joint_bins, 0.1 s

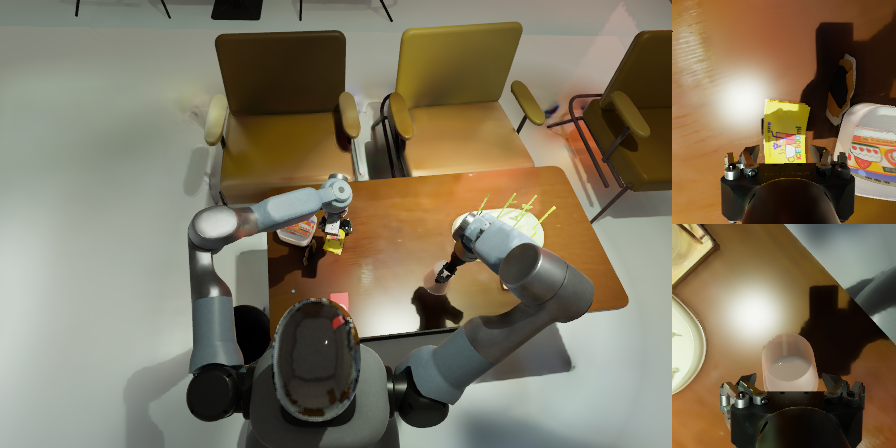R joints -83 -61 14 108 -89 17 37, 384 -389 84, 6 7 -100, -77 64 0, 89. L joints 139 80 -100 -73 6 -35 66, 548 -43 35, 12 -2 -99, 17 99 0, 69. Camera -95 -15 1231, 50 -2 -87, -1 -100 2

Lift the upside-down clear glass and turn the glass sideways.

128 128 128 128 128 128 127 210 128 128 128 128 128 128 128 172
